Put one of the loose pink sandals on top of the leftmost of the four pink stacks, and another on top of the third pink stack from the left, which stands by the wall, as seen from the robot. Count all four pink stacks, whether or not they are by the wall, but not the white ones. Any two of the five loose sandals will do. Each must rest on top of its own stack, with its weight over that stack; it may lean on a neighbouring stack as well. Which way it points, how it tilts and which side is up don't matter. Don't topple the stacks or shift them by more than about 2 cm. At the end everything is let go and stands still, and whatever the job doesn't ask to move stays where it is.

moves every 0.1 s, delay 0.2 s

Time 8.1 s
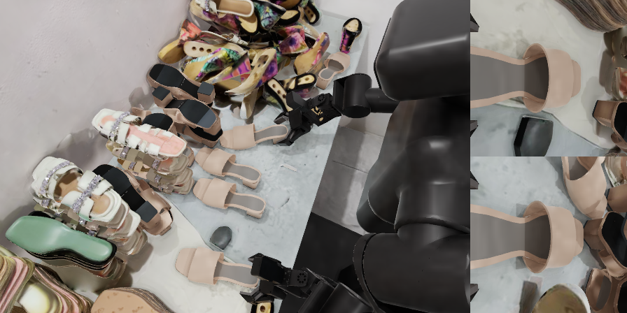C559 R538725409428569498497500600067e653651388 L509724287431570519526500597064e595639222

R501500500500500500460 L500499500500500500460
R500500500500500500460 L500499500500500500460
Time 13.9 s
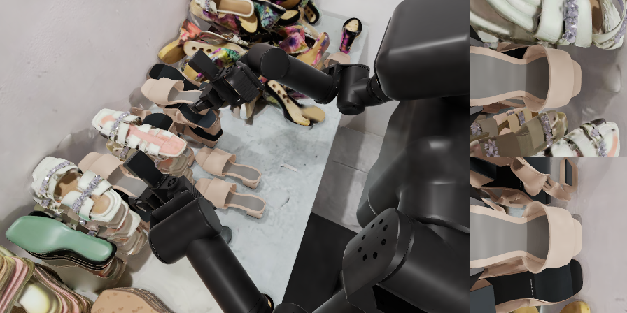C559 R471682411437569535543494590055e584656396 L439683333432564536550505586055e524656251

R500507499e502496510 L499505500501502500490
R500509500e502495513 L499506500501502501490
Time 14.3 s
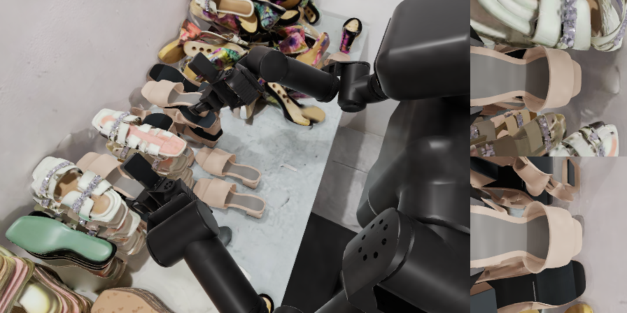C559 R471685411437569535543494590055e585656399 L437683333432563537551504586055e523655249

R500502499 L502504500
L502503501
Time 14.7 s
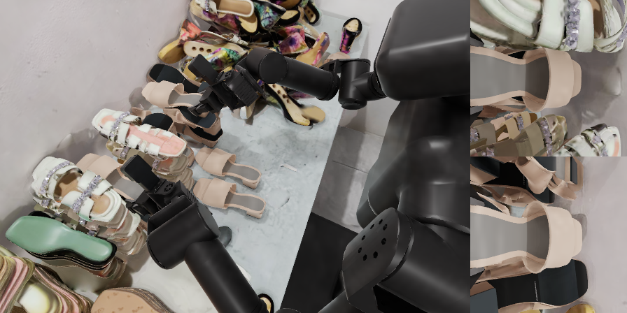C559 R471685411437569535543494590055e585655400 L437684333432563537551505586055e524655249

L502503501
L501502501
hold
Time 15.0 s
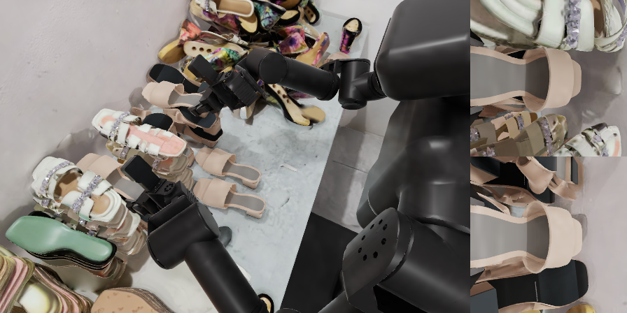C559 R471686411437569535543494590055e585655400 L437685333432563538552504586055e524655249

hold
hold
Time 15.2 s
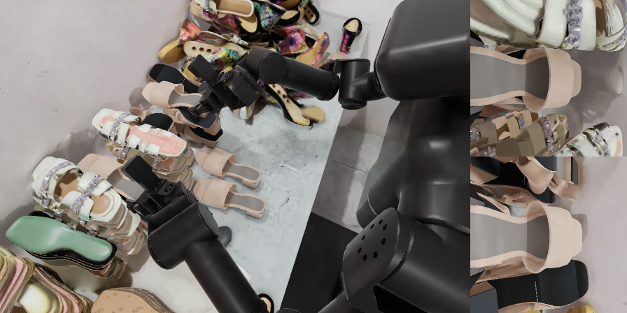C559 R471686411437569535543493590055e585655400 L438685333432563538552504586055e524655249

hold
R500500500500500500522 L500500500500500500515
R500500500500500500522 L500499500500500500516
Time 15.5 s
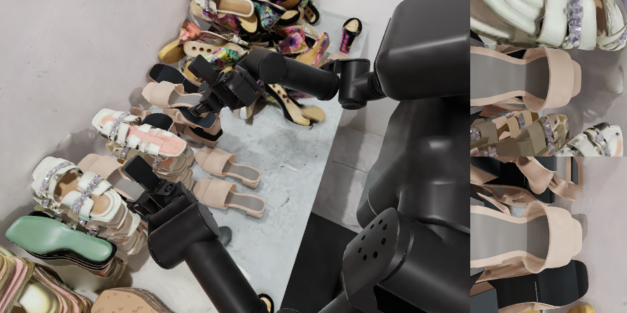C559 R471686411437569535543493590055e585655400 L438685333432563538552504585055e524655249

R500500500500500500519 L500499500500500500513
R501501500500500499506
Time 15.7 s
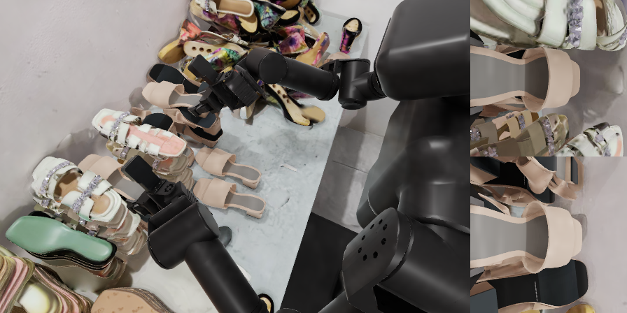C559 R470685411437569535543493590072e585655400 L438685333432563538552504585068e524655249

R509494496e505499507 L510496495
R516486492e510500507 L519492490
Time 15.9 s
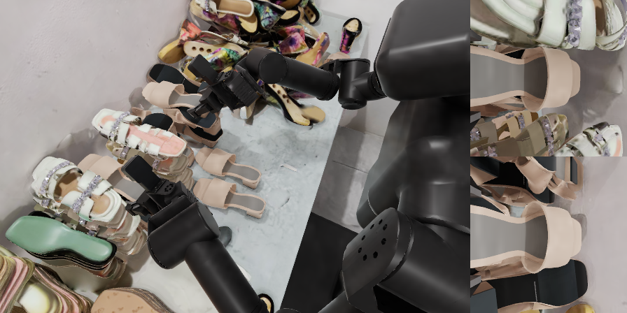C559 R471685411437569535543493590075e585655401 L438685333432563538552504585069e524655248

R520481492 L524490485
R522481490 L525489483500499501500
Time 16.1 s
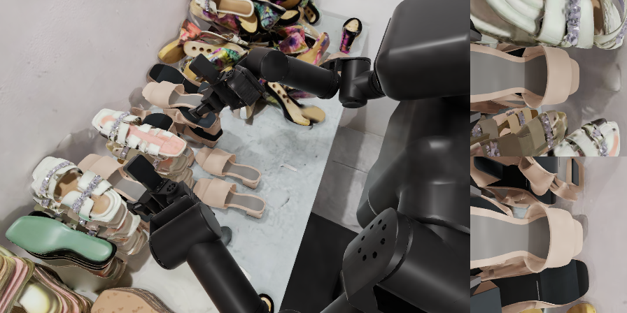C559 R473682410437569535543493590075e586655401 L441683332433563539552504585069e526656247

R522476491502500504500 L526481483502499505500
R522470489503500508500 L528475483503500507500
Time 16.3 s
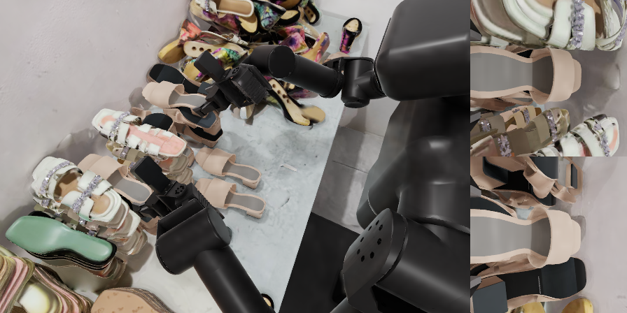C559 R479676407436568536543493590075e590656401 L448678328431561539552504585069e530656242

R521475491503500507500e523503505 L525478486503500506500
R517480493502499506500e518501507 L520484488502500505500
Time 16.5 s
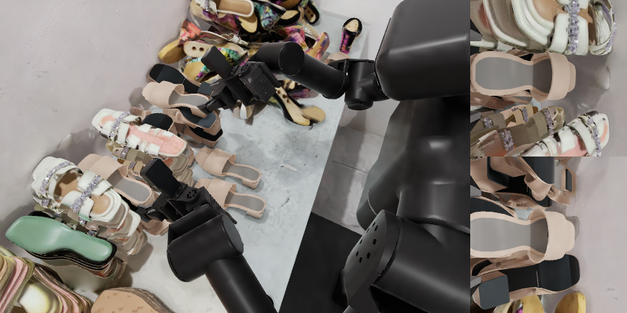C559 R482671405433565537543493590075e593657401 L452673326429557541552504585069e534656239

R510491496502499503500 L511493492
R504499499 L504500495
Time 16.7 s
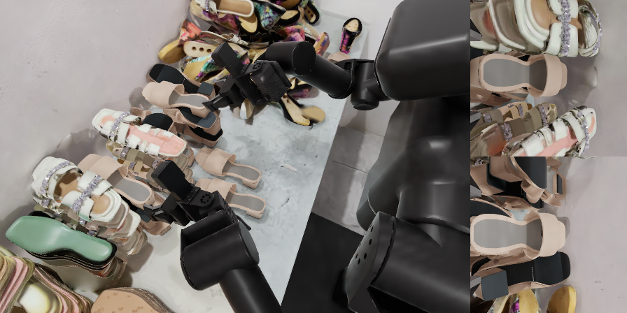C559 R485666404430561538543494590075e596658402 L456669325427553542552504585069e537656235

L500501497
L500501498
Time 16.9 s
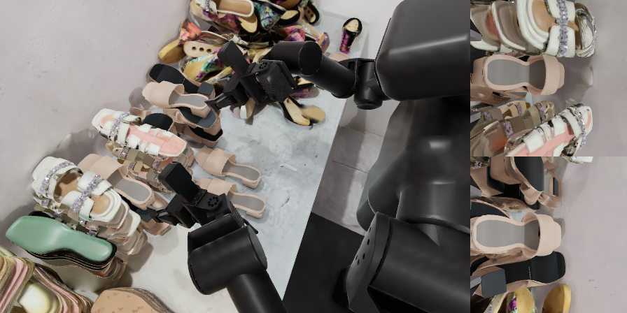C559 R486665404429560538543493590075e597658402 L457669324427553542552504585069e539656234

L499501498
L499501498
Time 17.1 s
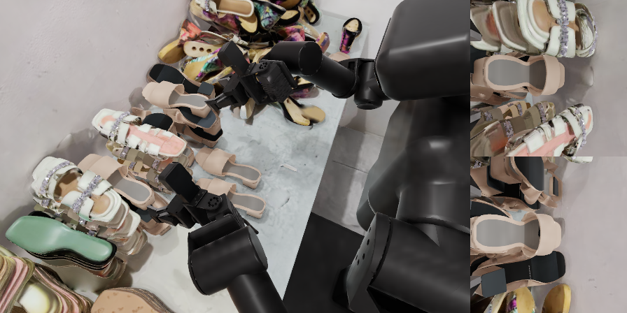C559 R486666404430560538543493590075e598658402 L457669324426553542552505585069e539656234

L500501498
hold
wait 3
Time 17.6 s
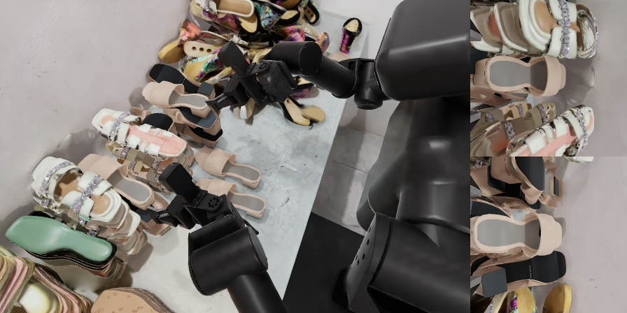C559 R486666404430560538543493590075e598658402 L457669323426553542552505585069e539656233

hold
hold
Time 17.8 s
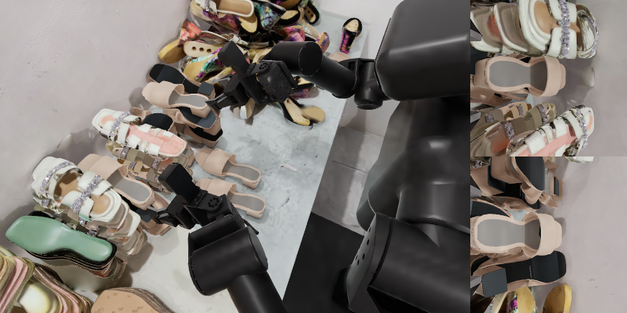C559 R486666404430560538543493590075e598658402 L457669323426553542552505585069e539656233

hold
hold
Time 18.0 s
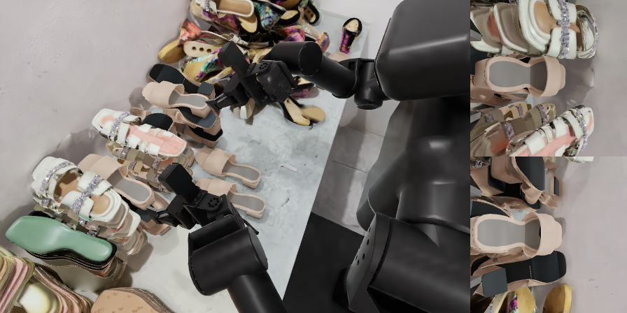C559 R486666404430560538543493590075e598658402 L457669323426553542552505585069e539656233

hold
hold
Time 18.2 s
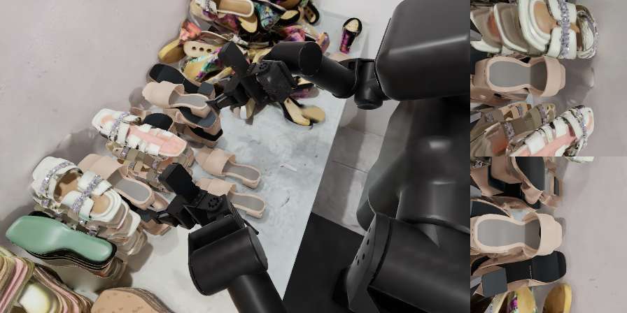C559 R486666404430560538543493590075e598658402 L457669323426553542552505585069e539656233

hold
hold
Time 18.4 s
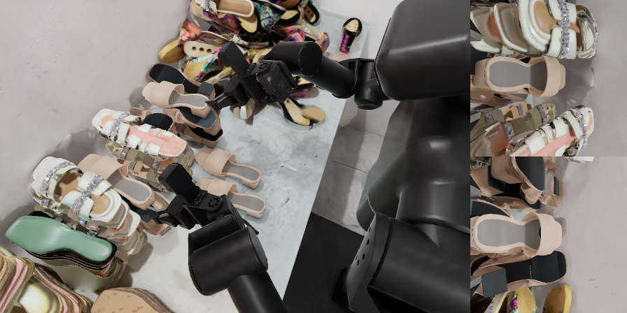C559 R486666404430560538543493590075e598658402 L457669323426553542552505585069e539656233

hold
hold
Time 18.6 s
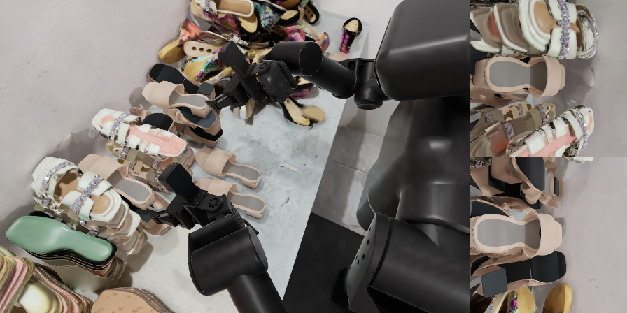C559 R486666404430560538543493590075e598658402 L457669323426553542552505585069e539656233

done
